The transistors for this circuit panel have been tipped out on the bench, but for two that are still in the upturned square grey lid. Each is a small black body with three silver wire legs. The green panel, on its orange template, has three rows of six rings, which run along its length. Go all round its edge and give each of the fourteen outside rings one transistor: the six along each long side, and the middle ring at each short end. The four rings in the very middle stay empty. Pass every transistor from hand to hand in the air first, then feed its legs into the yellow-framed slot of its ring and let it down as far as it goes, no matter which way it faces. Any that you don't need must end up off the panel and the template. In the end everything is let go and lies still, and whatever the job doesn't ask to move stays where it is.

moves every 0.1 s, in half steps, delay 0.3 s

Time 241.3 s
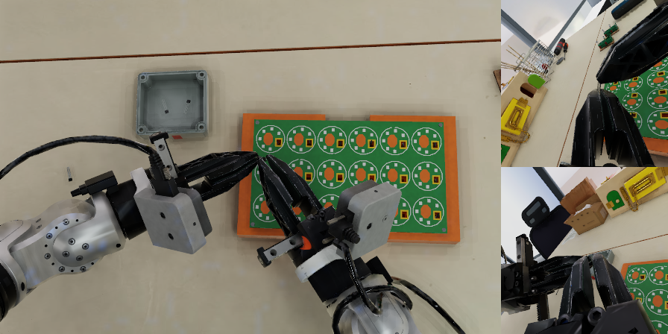C575 R490643293448499586581532549011e546646220 L489646294589518542523562425002e430610247

hold
R502500496
R506498490
R506500492
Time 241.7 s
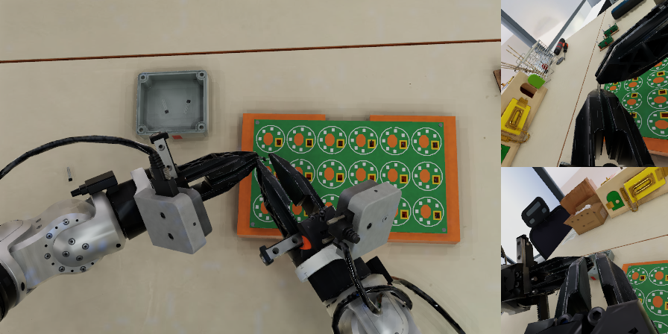C575 R490643292448499586581532549010e546646220 L489646294589518542523562425002e430610247

R502502496
hold
hold
hold
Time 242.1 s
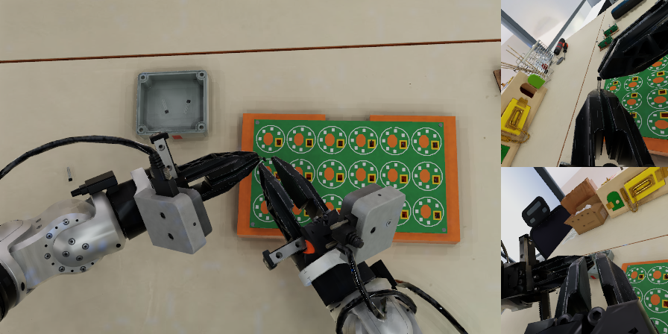C575 R491643292448499586581531549010e547646219 L489646294589518542523562425002e430610247

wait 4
R498504502
R496502506
R494502510
R494498508
R498498504
hold
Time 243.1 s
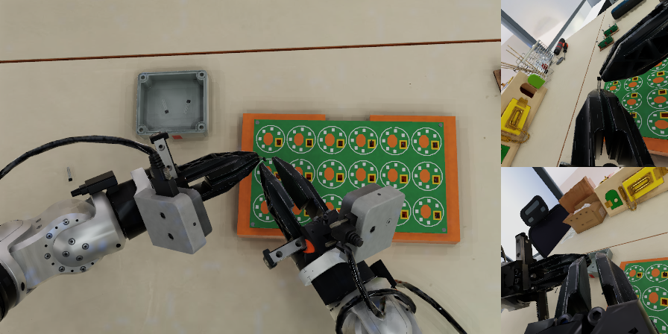C575 R490643292449500586581531549010e547646219 L489646294589518542523562425002e430610247

hold
R498496500
R498496500
R498496500
R498496500
R498496500
R498496500
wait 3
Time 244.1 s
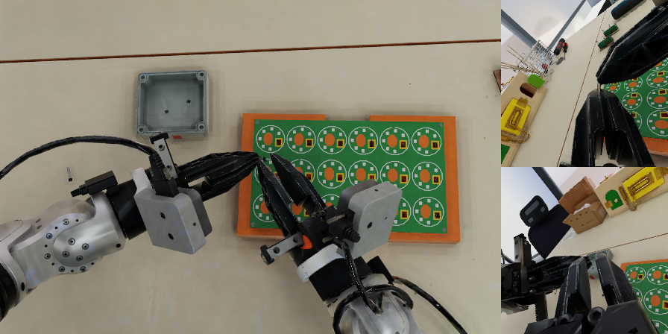C575 R490644293449500586582531549010e546646220 L489646294589518542523562425002e430610247

R498498500
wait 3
R500500500502500500495
R500500500502500500495
R500500500500500500495
hold
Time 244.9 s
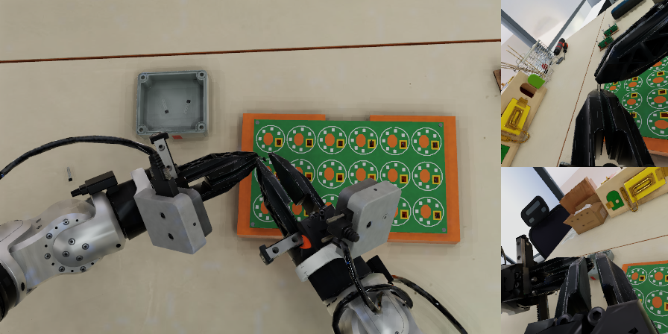C575 R490643293448500586581531549006e546646220 L489646294589518542523562425002e430610247

hold
hold
hold
R500500500500500500505
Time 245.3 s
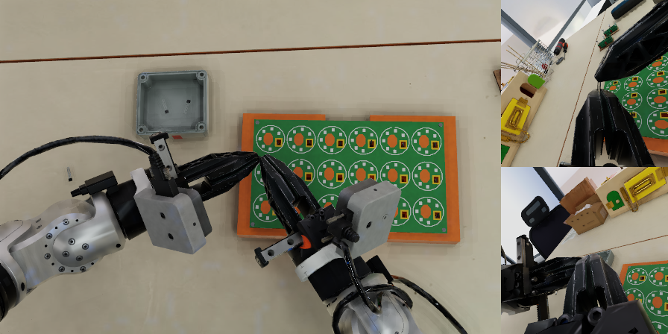C575 R490643293448500586581531549001e546646220 L489646294589518542523562425002e430610247

hold
hold
hold
L500500500500500500514
L500500500500500500513
L500500500500500500508
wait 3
R502502494495494486500 L488500495495502516500
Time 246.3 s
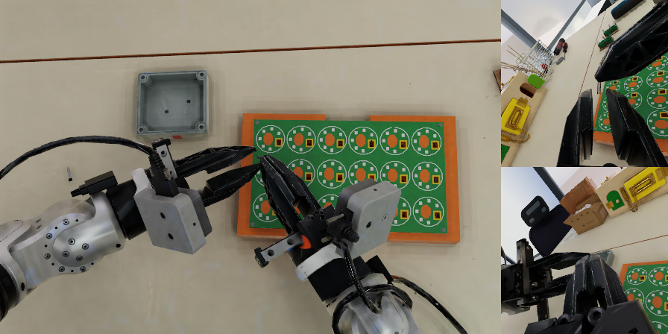C575 R490643293448500586581531549001e547646220 L489646294589518542523562425013e429610247

R507502488489488471500 L478500491493504532500
R507504484488482463500 L467504484490506540500
R507508484486480463500 L465512476486508541500
R507512486486478463500 L457518474486508541500
R507514488486478463500 L453518474486508541500
R507516488486476465500 L445524472486510541500
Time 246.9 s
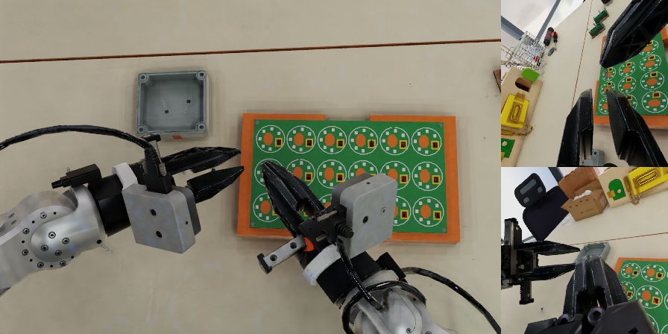C575 R490644290441515580581518556001e552642225 L483645292584538538507562422013e426602244

R506518490485474467500 L441528469486512543500
R506520492485470469500 L439530469486512543500
R508524494487468471500 L439530471486512541500
R510528496487468471500 L437532471486512541500
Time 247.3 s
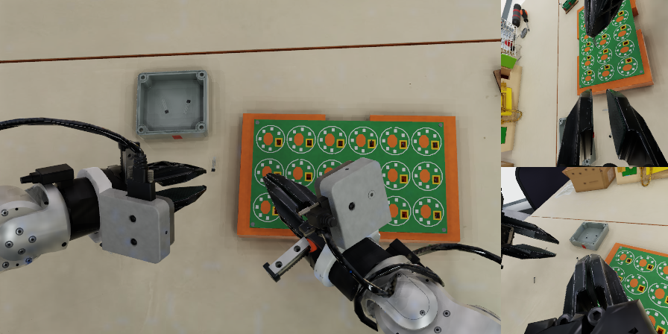C575 R491646287434534567573505568001e557636232 L473648288574561529488555417013e424596240

R508530496489468473500 L437534471486514541500
R508528500491466476500 L435536475486514541500
R510530502491466478500 L437538477486514541500
R510530506493464482500 L441540479484514541500
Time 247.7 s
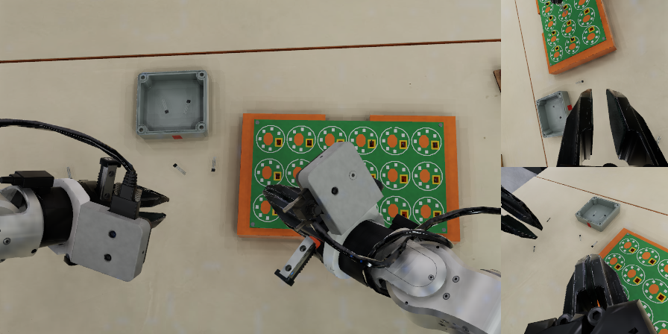C575 R490649284428550548555499583001e559629238 L463653282559579518469542415013e423594238

R510526508495464486500 L449540482484514539500e504512510
R511516513498478492500 L464528490491508528500e502512506
R511514515500478496500 L472522499493508524500
R507512512500476500500 L478518501493512524500
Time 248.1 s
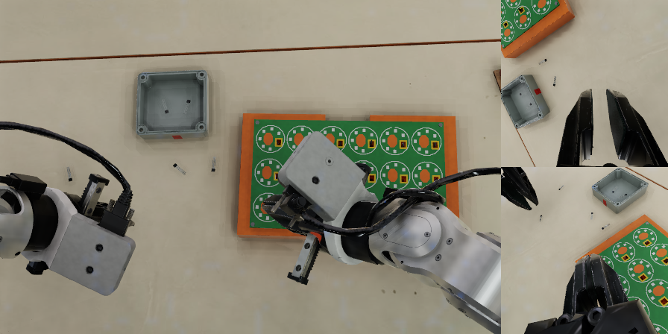C575 R490655282425560526532499595001e559624243 L453660277540592504453524415013e423593239

R507510516502476500500 L476522497491510526500
R505508514502480500500 L478522497491508524500
R505504516502484498500 L482522499493506520500
R505502516502486496500 L484518501493506518500
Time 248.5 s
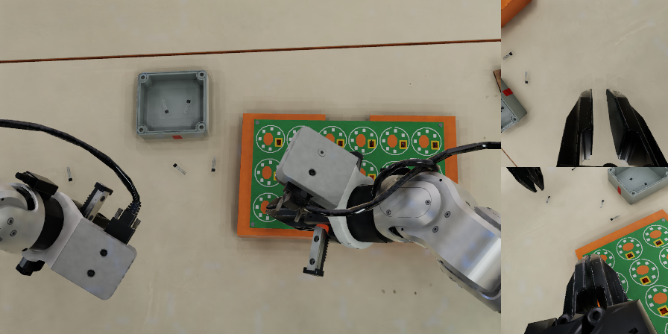C575 R491658282423562514518501598001e557622245 L450663276529596497446514417013e424595241

R507498516502492498500 L486512499495504512500
R507500516 L490514500498502508500
R505500516502500500500 L490516500500500506500
R503500516 L492518500
